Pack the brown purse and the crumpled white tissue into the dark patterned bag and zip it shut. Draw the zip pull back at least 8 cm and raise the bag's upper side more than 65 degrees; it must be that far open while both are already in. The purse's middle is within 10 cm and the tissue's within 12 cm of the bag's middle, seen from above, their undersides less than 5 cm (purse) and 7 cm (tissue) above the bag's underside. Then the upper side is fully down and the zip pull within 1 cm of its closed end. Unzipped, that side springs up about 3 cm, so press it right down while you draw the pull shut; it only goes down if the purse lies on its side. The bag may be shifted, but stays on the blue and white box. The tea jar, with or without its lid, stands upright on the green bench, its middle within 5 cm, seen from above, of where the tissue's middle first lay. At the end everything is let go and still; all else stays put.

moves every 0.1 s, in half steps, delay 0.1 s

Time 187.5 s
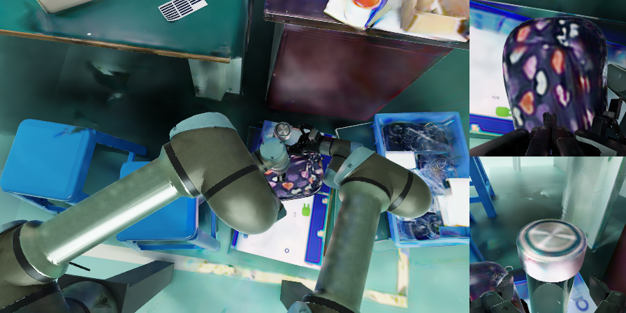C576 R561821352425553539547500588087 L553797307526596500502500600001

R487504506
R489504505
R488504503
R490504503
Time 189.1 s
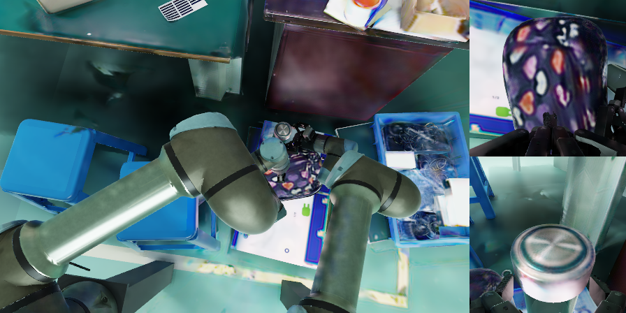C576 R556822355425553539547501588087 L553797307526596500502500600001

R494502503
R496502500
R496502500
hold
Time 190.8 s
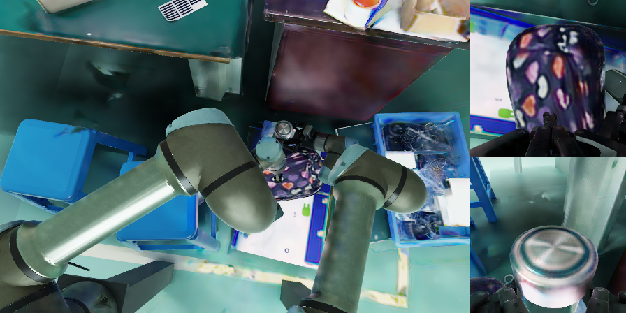C576 R555812355425553539546501589066 L547792306526597500500500600001

R482368500 L429432497500492498500
R460370485 L427428495500492500500
R449376476 L427428495500492500500
R433384466 L427428495500492500500
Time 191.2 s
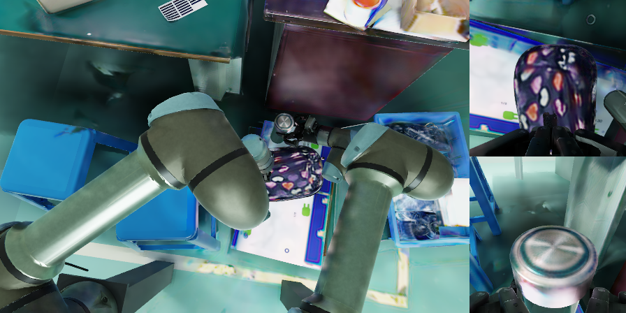C576 R549790352425553539546501589066 L534779305526596501496500600001

R431386464 L425430493500492500500
R429390462 L427428493500492500500
R429390462 L427428493500492500500
R429388466 L427428495500492500500
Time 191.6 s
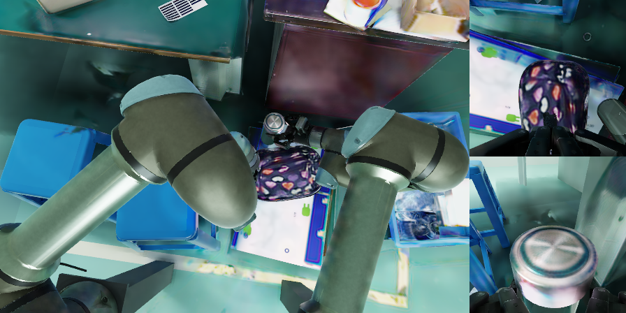C576 R536771345425553539546501589066 L520767303526596502491500600001

R430386470 L425430495500492500500
R431386476 L427428495502492500500
R429384481 L425428493500492500500
R430382488502504500490 L427428493500492500500
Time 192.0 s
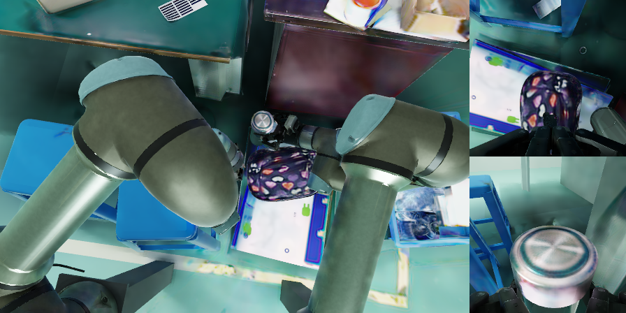C576 R523752339425553539546501589066 L507754302526597504486500599001

R431380492 L425430495500492498500
R432380500502508500490 L427430493502492498500
R432378504500506500490 L425430493500494500500
R433378510500508500490 L427428493500494500500
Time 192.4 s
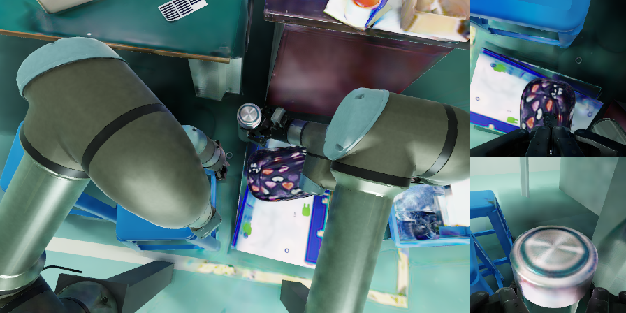C576 R511731338426553542550501587066 L493741300526596505481500598001

R435378514500506500490 L425430493500492500500
R435378516502506500490 L427430493500492500500
R435376516502506500490 L425430493500492500500
R435376516502506500490 L425428493500492500500
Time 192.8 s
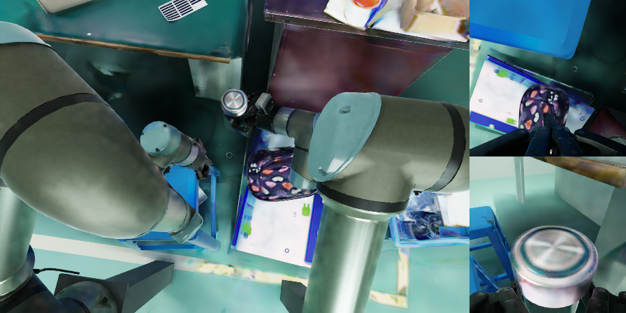C576 R499710341428554544553501585066 L480729299526596506477500597001

R435376516502508500490 L424428491500492500500
R435378516502506500490 L427428493500492500500
R433378514502506502490 L425430493500494500500
R433376516502506502490 L425430493500492500500
